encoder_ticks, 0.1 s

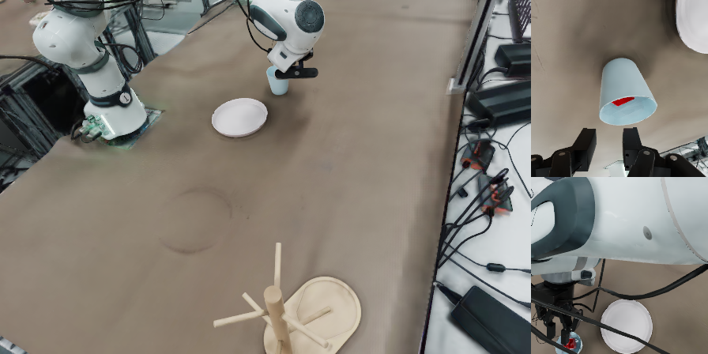R joints 14 28 5 -111 43 113 55, 456 329 117, -45 55 -70, -85 -51 14, 28. Camera 892 -604 737, -35 56 -75, 90 41 -12
2203,2364,2108,784,2536,3334,2674,28

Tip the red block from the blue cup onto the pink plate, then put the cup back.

2204,2356,2109,779,2545,3341,2684,28
